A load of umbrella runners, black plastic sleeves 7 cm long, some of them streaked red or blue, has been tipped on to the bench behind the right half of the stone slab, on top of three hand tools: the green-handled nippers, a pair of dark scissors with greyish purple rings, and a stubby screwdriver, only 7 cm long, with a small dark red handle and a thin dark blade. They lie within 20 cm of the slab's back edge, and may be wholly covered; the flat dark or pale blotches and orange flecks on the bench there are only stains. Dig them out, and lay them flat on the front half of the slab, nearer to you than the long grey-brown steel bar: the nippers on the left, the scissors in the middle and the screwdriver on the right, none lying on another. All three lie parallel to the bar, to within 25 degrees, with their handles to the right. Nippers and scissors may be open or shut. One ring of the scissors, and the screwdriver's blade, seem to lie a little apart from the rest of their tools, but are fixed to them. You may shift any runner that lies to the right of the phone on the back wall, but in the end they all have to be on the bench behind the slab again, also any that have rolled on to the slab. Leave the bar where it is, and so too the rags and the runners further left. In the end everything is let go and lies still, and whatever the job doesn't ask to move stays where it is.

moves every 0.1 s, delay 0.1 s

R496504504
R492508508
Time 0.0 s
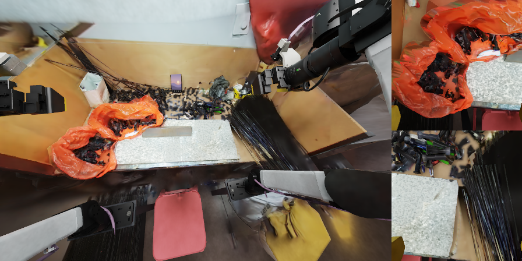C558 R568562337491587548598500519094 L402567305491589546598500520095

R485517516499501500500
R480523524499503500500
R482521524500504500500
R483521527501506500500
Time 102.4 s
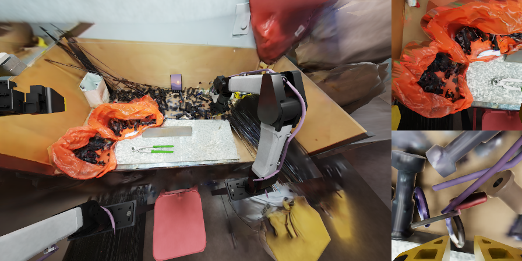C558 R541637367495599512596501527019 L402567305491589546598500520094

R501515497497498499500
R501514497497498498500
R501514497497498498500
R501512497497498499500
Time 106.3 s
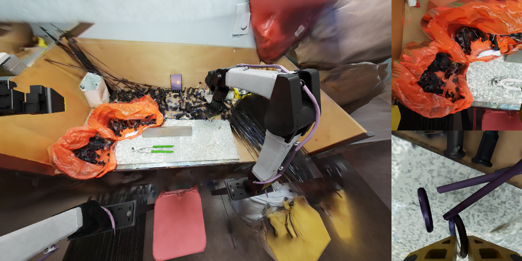C558 R529621350493600501589506544008 L402567305491589546598500520094

R498497501
R498499500
hold
hold
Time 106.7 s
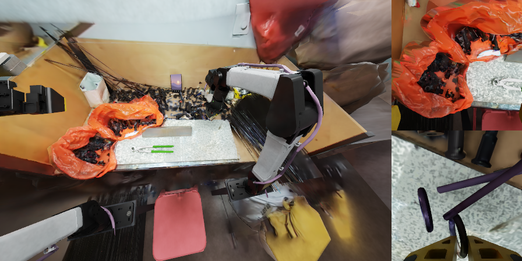C558 R529621350493600501589506545008 L402567305491589546598500520094

hold
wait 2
R500500496500493499493
R499500491500486498493
R499501482500473496493
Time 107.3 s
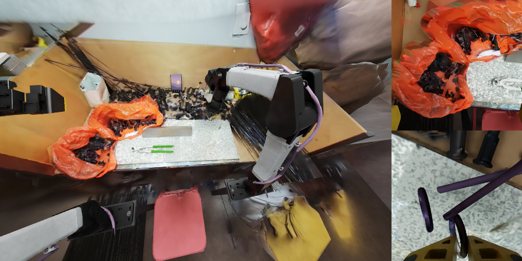C558 R528621350493600502587505549008 L402567305491589546598500520094

R500502473499462494493
R501504468498455493493
R502505467497451492493
R504506466496450492493
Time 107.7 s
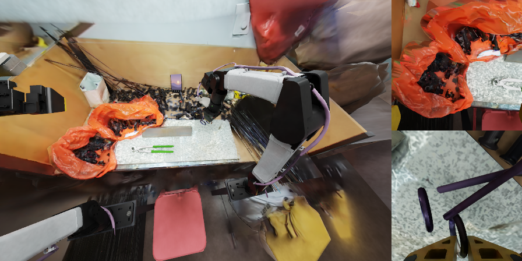C558 R525620342497600501561501579008 L402567305491589546598500520094

R505506465495449492493
R506506465493449492493
R506506465492448492493
R506506465491448492493
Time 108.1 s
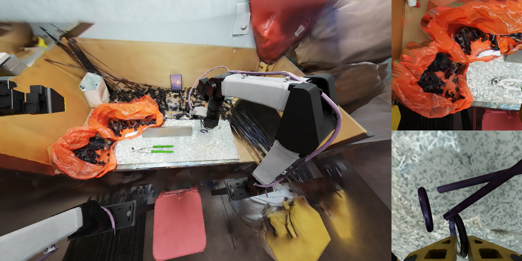C558 R524621332503600499515501599008 L402567305491589546598500520094

R506506463490448492493
R507507462489449492493
R507508462488449492493
R508518465488454492493
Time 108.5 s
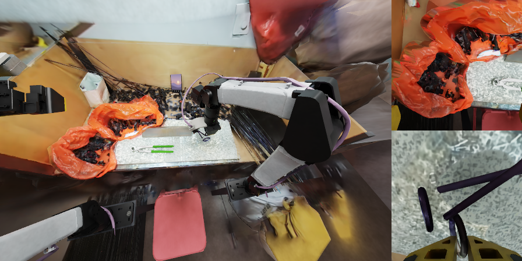C558 R522622321510599497465507593008 L402567305491589546598500520094

R509528469488460493493
R510533479491473494493
R507532489494485496493
R504529496497493498493
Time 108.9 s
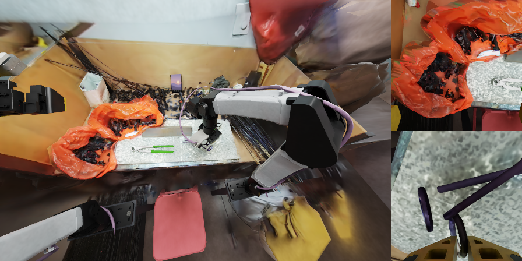C558 R524628313515599494437515577008 L402567305491589546598500520094

R504529496497497498493
R505524494496498497493
R506518494495499496493
R506513494495499496516
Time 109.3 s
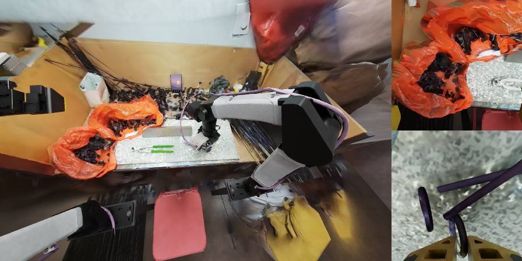C558 R523633314514599495435513575008 L402567305491589546598500520094

R507511492495499496516
R507511492495500496513
R508510492495500496500
R507509492495500496500
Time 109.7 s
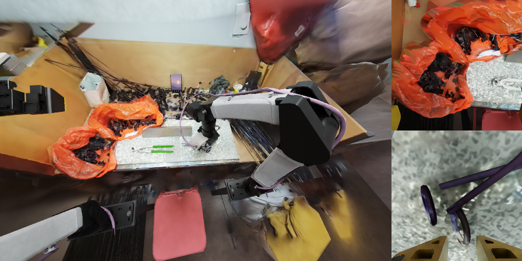C558 R523634314515599494435514575022 L402567305491589546598500520094

R506507493497500497500
R505503496
R504501497
hold
